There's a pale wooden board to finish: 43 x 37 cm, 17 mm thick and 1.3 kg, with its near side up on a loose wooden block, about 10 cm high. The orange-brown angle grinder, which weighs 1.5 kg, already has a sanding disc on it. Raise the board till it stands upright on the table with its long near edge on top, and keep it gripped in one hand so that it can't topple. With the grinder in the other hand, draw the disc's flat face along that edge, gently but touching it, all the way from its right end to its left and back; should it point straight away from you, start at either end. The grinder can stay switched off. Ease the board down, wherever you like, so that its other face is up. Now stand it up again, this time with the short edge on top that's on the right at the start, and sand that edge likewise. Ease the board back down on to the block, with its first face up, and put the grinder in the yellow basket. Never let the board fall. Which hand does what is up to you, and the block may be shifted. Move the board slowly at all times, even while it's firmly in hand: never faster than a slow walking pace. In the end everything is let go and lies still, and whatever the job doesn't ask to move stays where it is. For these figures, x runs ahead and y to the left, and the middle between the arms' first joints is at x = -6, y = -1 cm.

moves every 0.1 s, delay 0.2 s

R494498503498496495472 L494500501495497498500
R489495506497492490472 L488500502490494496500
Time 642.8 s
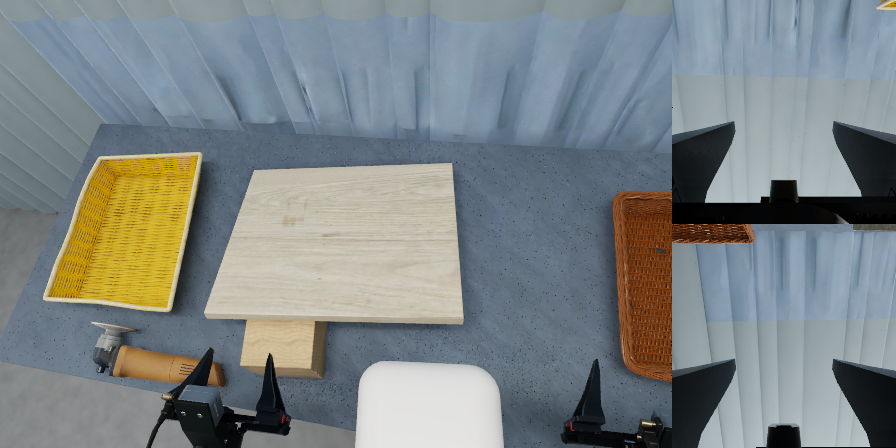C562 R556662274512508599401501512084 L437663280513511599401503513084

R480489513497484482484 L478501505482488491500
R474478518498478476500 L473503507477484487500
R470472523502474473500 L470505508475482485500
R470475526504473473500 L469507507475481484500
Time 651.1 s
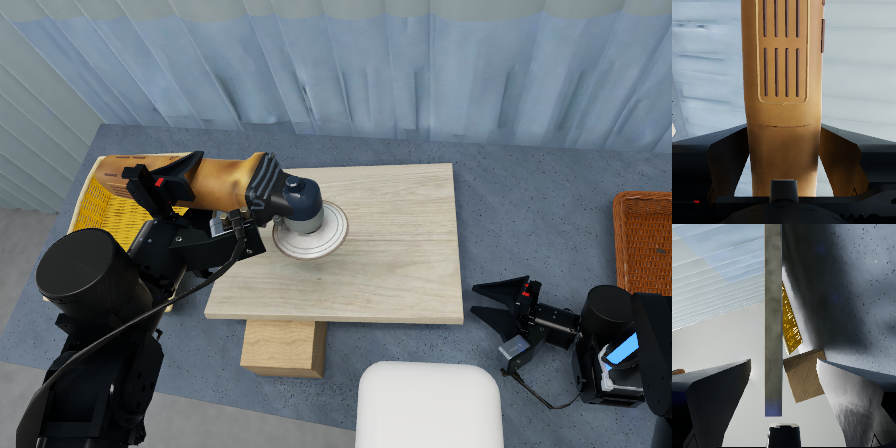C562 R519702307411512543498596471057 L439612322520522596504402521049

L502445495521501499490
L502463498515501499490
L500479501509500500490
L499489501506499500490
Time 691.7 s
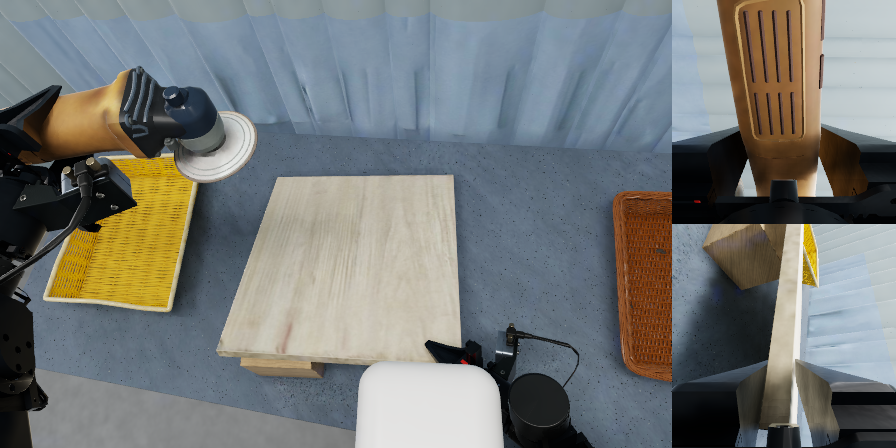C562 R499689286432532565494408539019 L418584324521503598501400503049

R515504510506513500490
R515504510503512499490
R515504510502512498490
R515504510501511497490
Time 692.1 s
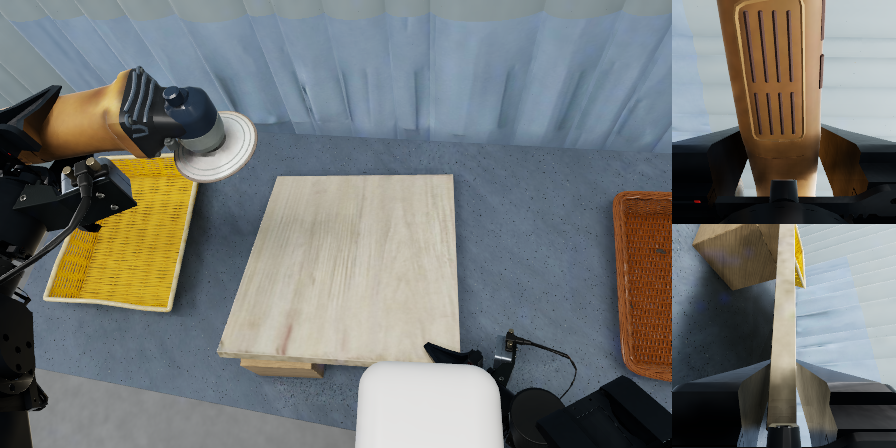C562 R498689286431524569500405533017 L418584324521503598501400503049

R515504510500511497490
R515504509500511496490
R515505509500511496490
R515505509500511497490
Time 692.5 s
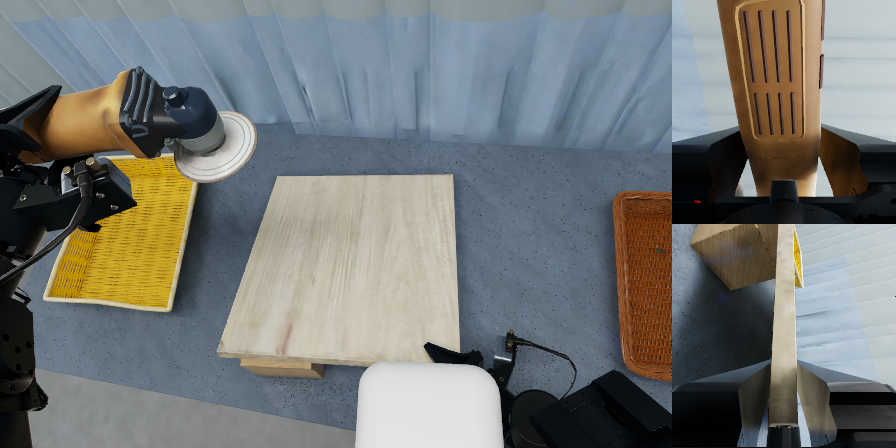C562 R498689286431524569500405532017 L418584324521503598501400503049

R514504509500510497490
R513504509500509497490
R512504509500509497490
R511504508500508498490
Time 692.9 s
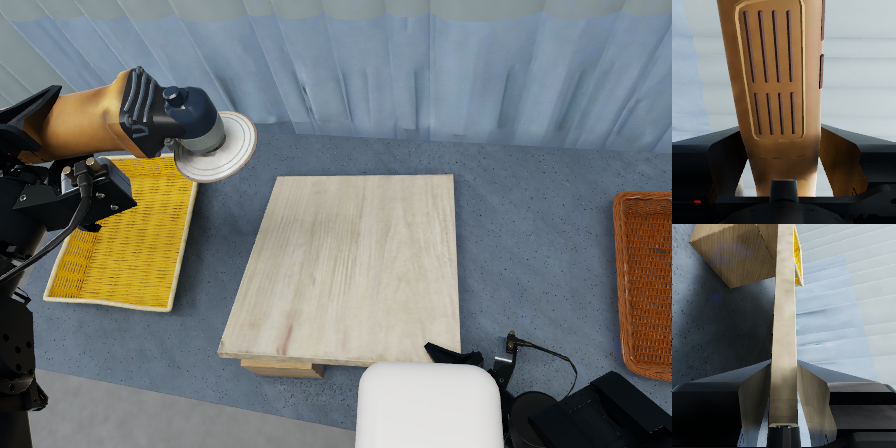C562 R499689286433524570500405532017 L418584324521503598501400503049

R511503508500508498490
R509503507500506498490
R507503505499505498490
R505502503499503499490
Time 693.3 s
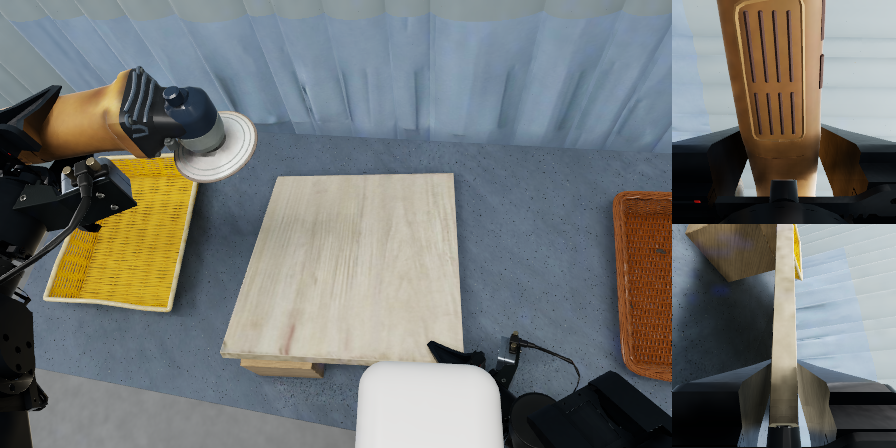C562 R500689287435524572500405531017 L418584324521503598501400503049

R503502502
R502502501
R501502501
R501502501
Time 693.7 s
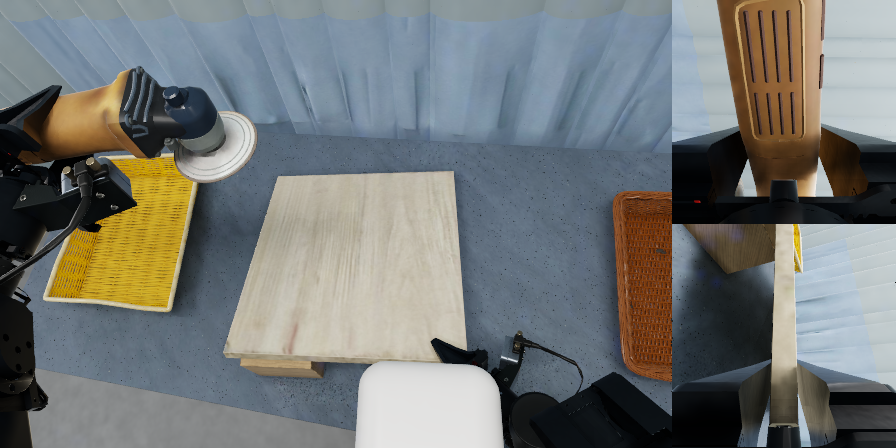C562 R501689288438525574500405531017 L418584324521503598501400503049

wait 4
R500501499500500500540
R500501499500500500540
R494498496500496501532
R486492492502492503512
R488494493501493503500
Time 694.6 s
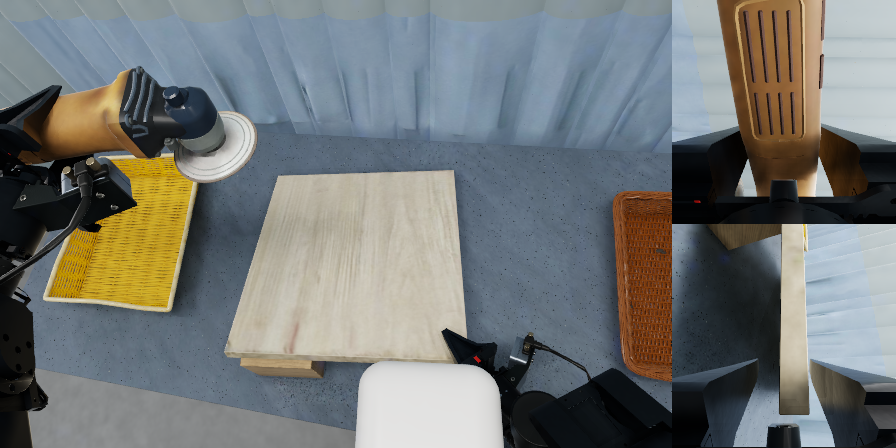C562 R505692290445528579500406533049 L418584324521503598501400503049

R492495495501495502500
R495496497501497502500
R516497498499496503500
R536499498497495504500
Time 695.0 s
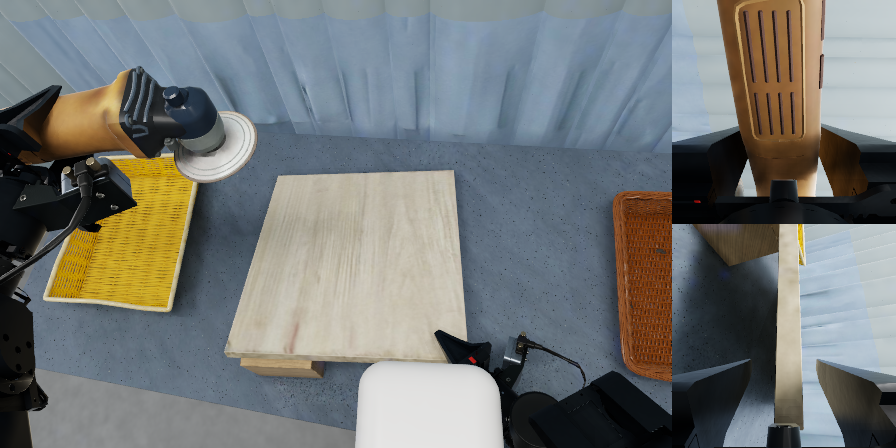C562 R502690289440526575500405532056 L418584324521503598501400503049

R546498498494486509500
R543496496493476514500
R530497493506468505500
R518498491521465496500
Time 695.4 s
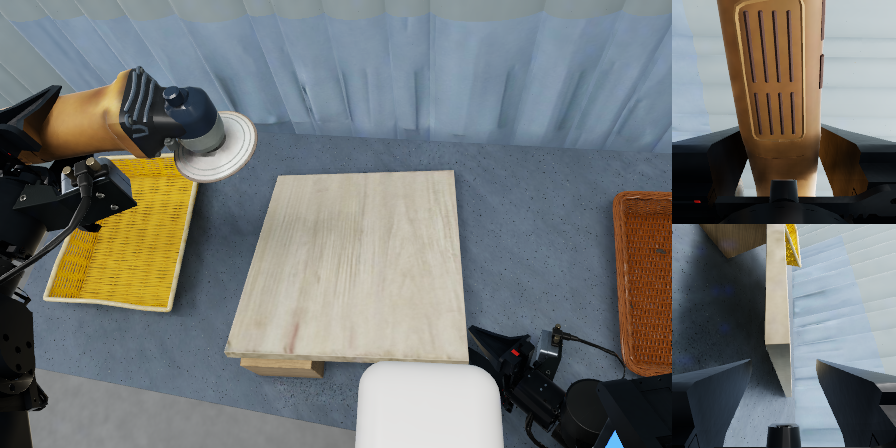C562 R519689290428522566506407537056 L418584324521503598501400503049

R508498492535472487489
R505498494541482483489
R501498496545488480493
R502498499546491479500
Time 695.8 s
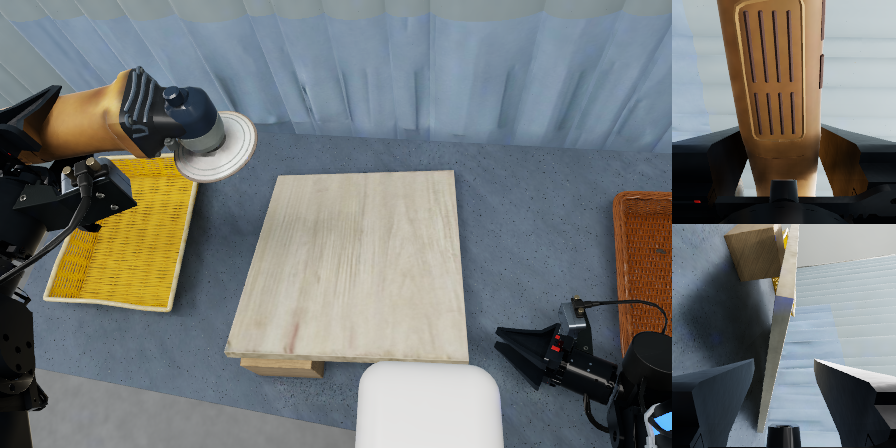C562 R524688288411514544486401503046 L418584324521503598501400503049

R502499500547493479500
R501499501547493479500
R501498501547493479500
R501498501547493479500
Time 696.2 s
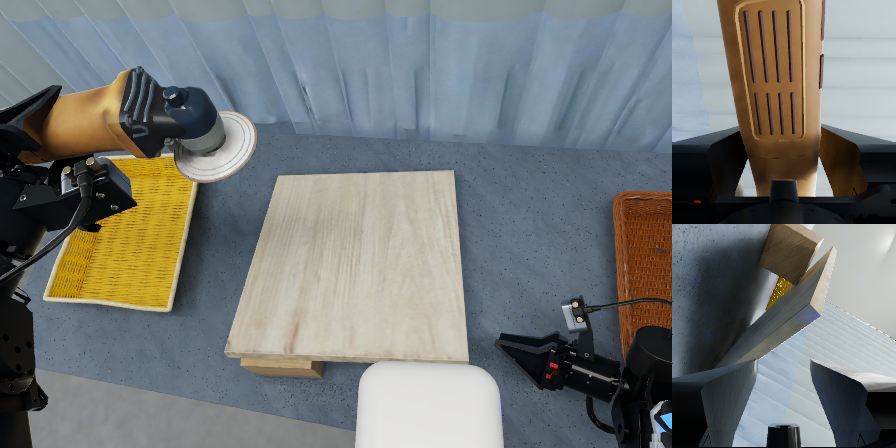C562 R524688287411514544465418455045 L418584324521503598501400503049

R501499501547493479500
R500499501547493479500
R500499501547493479500
R500499501546493479500
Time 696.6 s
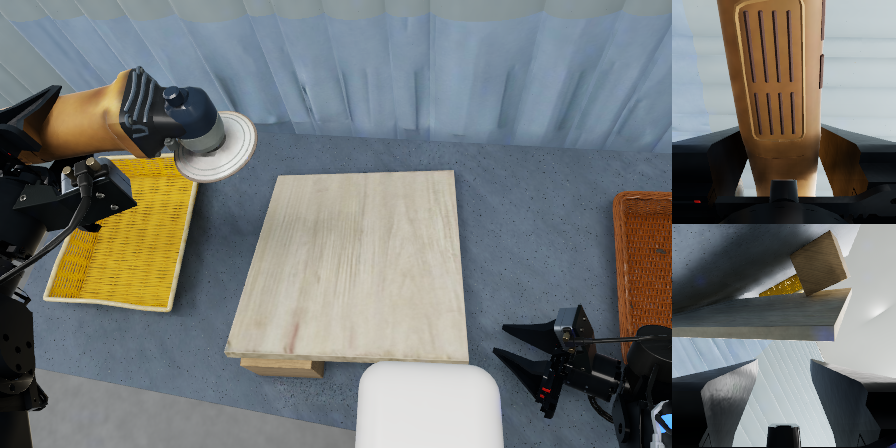C562 R524688287411513544454475415045 L418584324521503598501400503049

R499500501546493479500
R498500500546493479500
R498501501546493479511
R497502502546493479511
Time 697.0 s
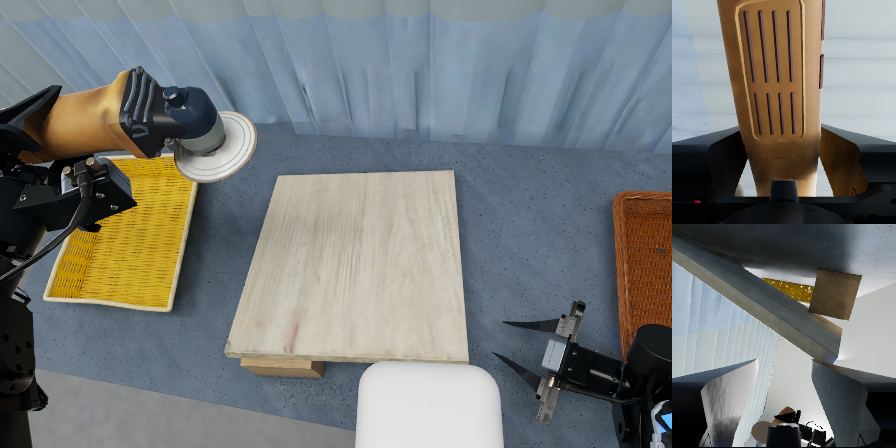C562 R524689287411513544461530413045 L418584324521503598501400503049

R495505502545493479507
R494506503546494480500
R491508505536495484500
R489509506526497488500
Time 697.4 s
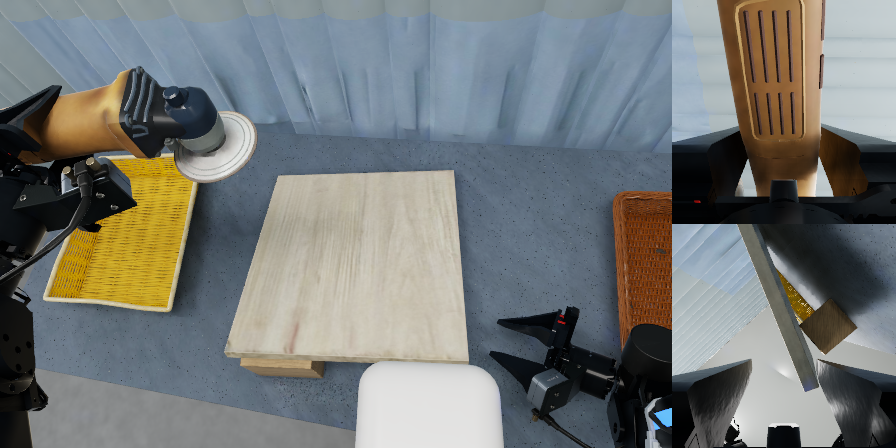C562 R523691288411512543484581444056 L418584324521503598501400503049

R493506504513499494500
R497503502505500498500
hold
hold
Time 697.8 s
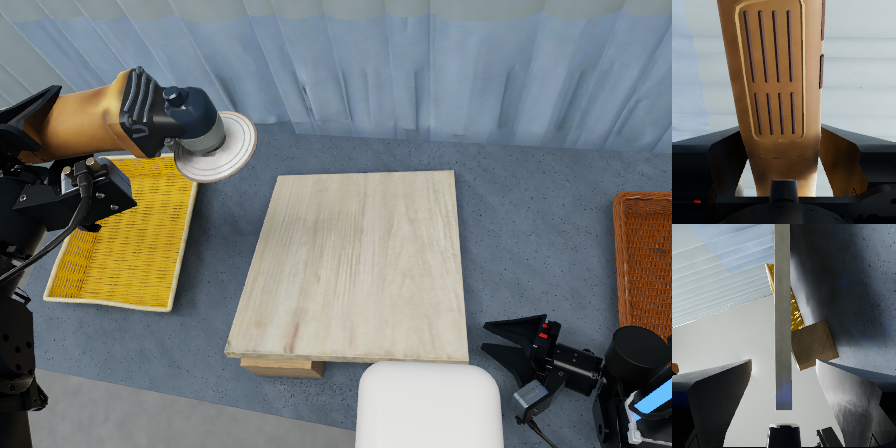C562 R520694290411512544498595470056 L418584324521503598501400503049

hold
hold
R487503505496500501500
R475504510495499501500
R469503513
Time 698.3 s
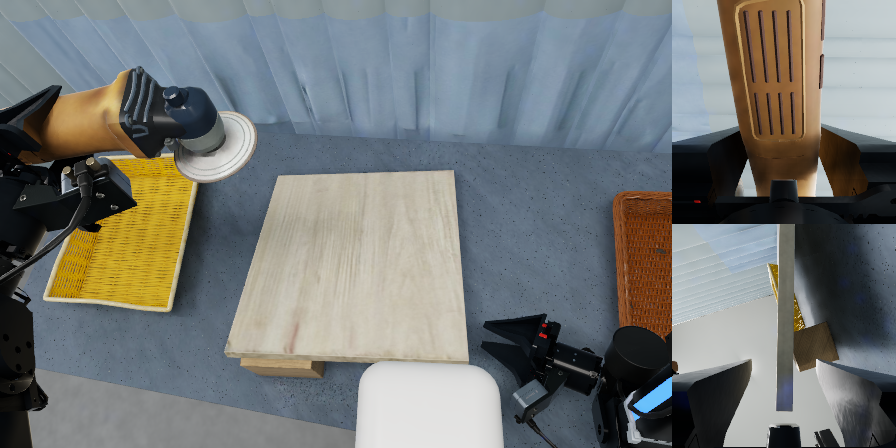C562 R520694291411512544498596471056 L418584324521503598501400503049

R469503515
R476503513
R482502510
R492501506500502500460
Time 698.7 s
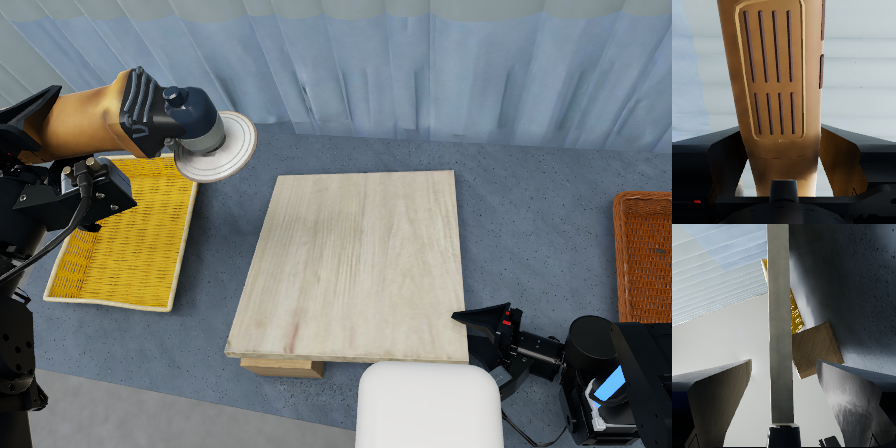C562 R508696295410513541499595468056 L418584324521503598501400503049

R497500503500501500460
R500500501500501500460
R500500500499500500477
R501502500498500500484
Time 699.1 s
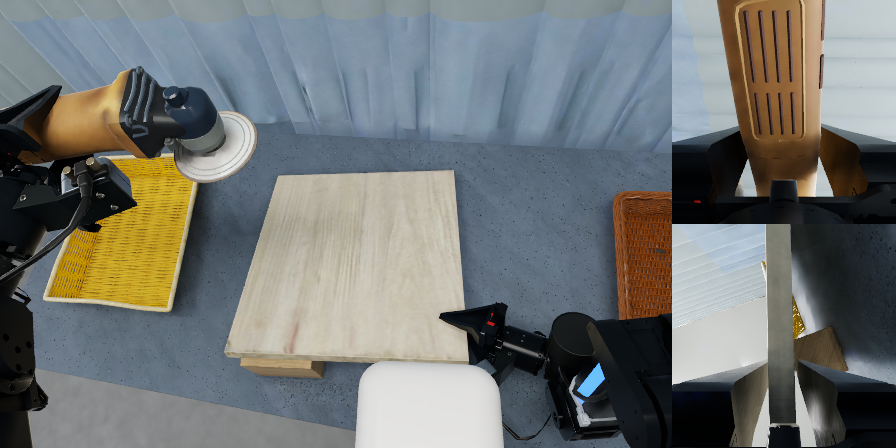C562 R505696297410513543498595468020 L418584324521503598501400503049

R500502499498500500484
R500502499498500500484
R500494502497500500490
R499486504495500500490
R495472506493500499490
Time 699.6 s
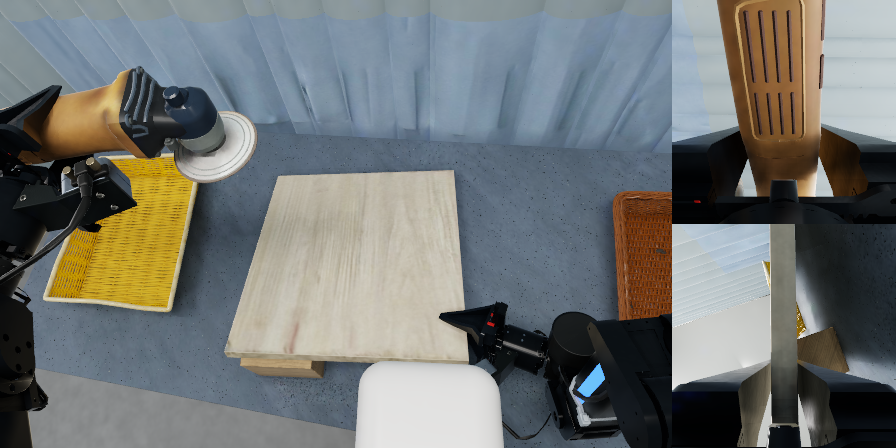C562 R505696297411513543499595468017 L418584324521503598501400503049

R492461508493500498490
R489456507492500497490
R487456506493499497490
R486456506491499499490
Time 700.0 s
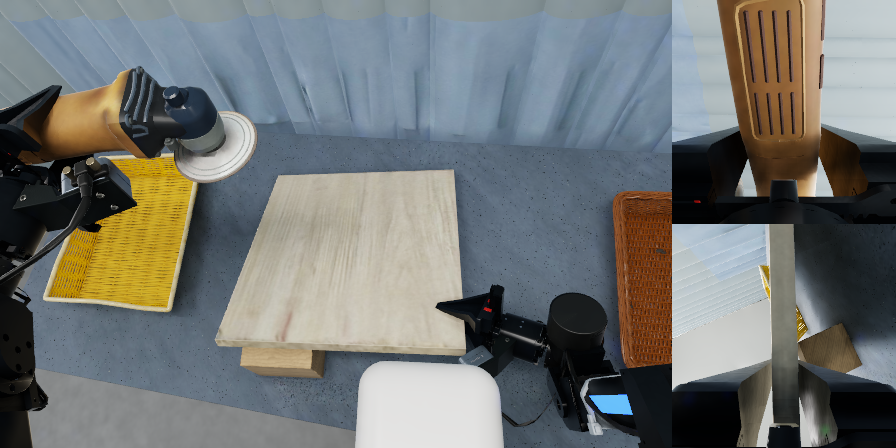C562 R503685300412522542502591458018 L418584324521503598501400503049

R485454505490498501490
R486453505487498504490
R487451504485498507490
R487451502484497510490
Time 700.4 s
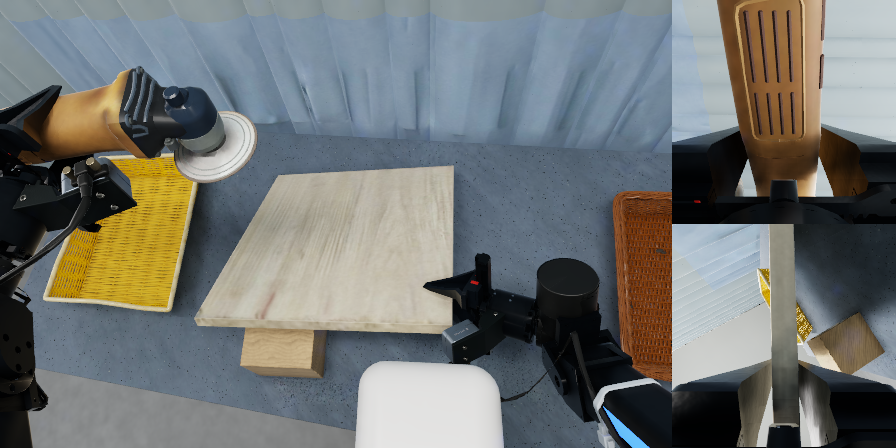C562 R500673303414530542504585448018 L418584324521503598501400503049

R487450502484496512490
R487450501486495514490
R487448500487494516490
R487447500488493518490 L510498505500502500490
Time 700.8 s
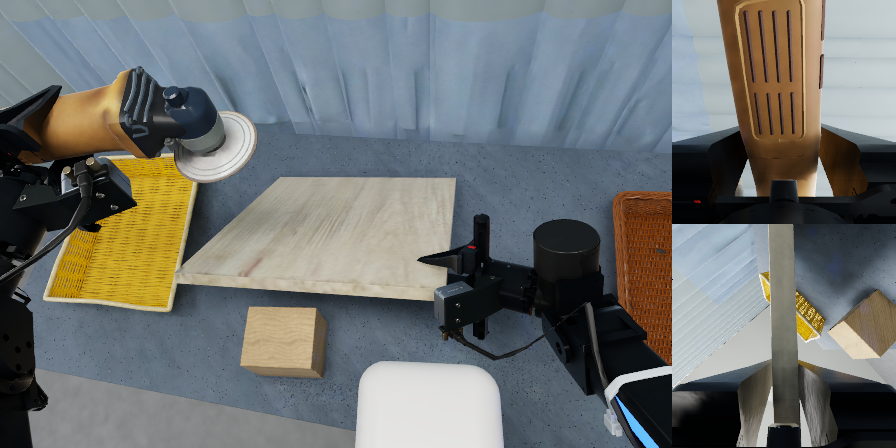C562 R498660308415533541495571430018 L418584324521503598501400503049

R488445499489491520490 L520497510500503501490
R489444499491490521490 L537494517501505502490
R489443498493489522490 L550493520501507502490
R492445500495489522490 L556491519501508502490
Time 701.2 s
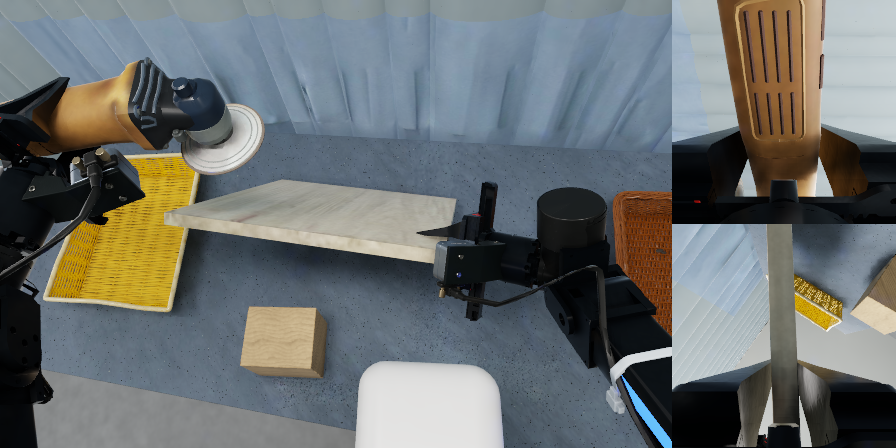C562 R498652313414531541482557420018 L421583327521503598502400503049

R494446501495490522490 L555491516502507502490
R498449502496491521490 L553490514503506502490
R501452503497492521490 L552490513503505502490
R505456505498493520490 L552491511503504502490
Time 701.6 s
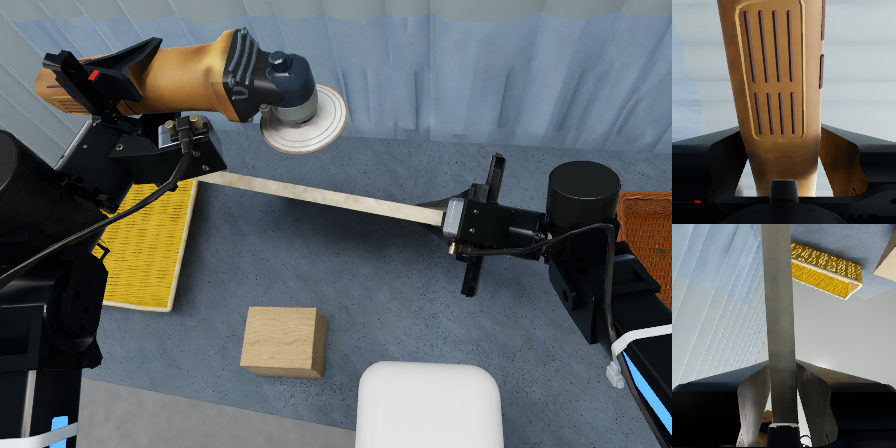C562 R498643318410519539471540413018 L444582333534504594504400503049

R508459507499495519490 L553491508503505502490
R511462508499496519490 L554492507503506502490
R512465510499498518490 L555492505504506501490
R514468511500499517490 L556494505504507501490
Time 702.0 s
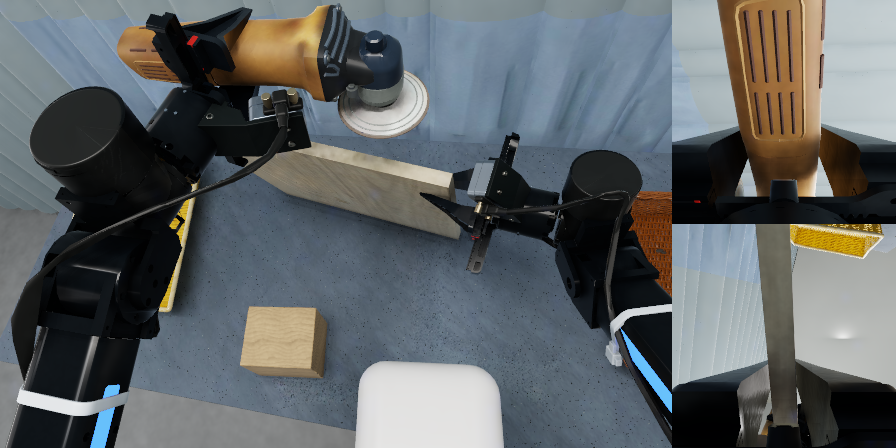C562 R501637324408503539462523410018 L465581338541504591507400502049

R515470513500501517490 L556494506504507500490
R515472515500503517490 L547496509505506500490
R516473517500505517490 L537497511505505500490
R514475516500505514490 L523496512505504499490
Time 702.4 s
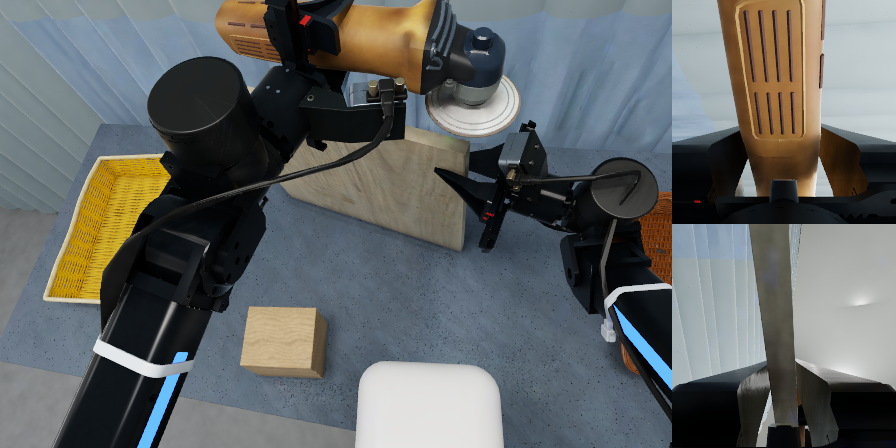C562 R506634330410488541458508410018 L488583340550505586509400501049

R513477514501505512490 L512493512505502498490
R509478508503505509490 L504487505506501498490
R505478503505504506490 L501482500507501497490
R503479500506503504490 L500479496507501497490
